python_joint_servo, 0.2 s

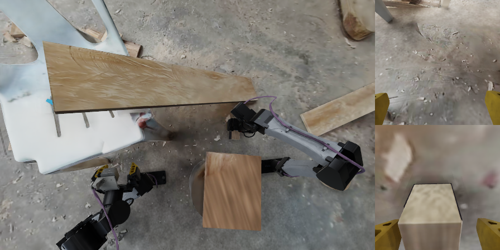R joints 40 102 64 -54 0 50, 229 -157 40, -2 -2 -100, -18 -98 2, 70. L joints -55 9 51 -92 -44 -37, 108 396 224, 83 1 -55, -1 -100 -3, 94. Camera 192 152 778, 10 -6 -99, -9 -99 5
right.servo_j([0.693, 1.783, 1.124, -0.939, -0.003, 0.876])
right.gripper.move(0.070)
left.servo_j([-0.964, 0.151, 0.888, -1.611, -0.765, -0.650])
left.gripper.move(0.094)

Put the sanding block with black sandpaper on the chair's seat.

right.servo_j([0.692, 1.789, 1.123, -0.915, -0.004, 0.883])
right.gripper.move(0.069)
